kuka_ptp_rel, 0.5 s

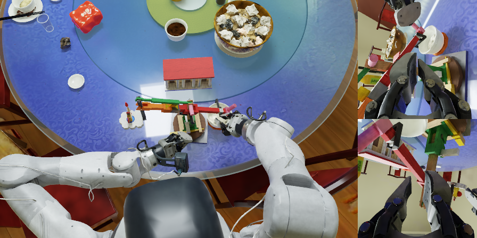R joints -104 95 79 -125 -151 28 29, 423 -161 187, 49 50 -71, -82 53 -20, 17. L joints 11 -39 14 -134 77 16 -21, 354 -48 186, 50 -84 -20, -53 -12 -84, 0. Camera 58 -22 1139, 36 1 -93, 1 -100 -1

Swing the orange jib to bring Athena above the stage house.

R: PTP_REL {A1 6.19, A2 0.54, A3 0.45, A4 2.42, A5 2.30, A6 7.32, A7 -5.51}
R: GRIP(18.1)
L: PTP_REL {A1 -11.14, A2 6.90, A3 -5.68, A4 -4.97, A5 -11.02, A6 -18.84, A7 -9.45}
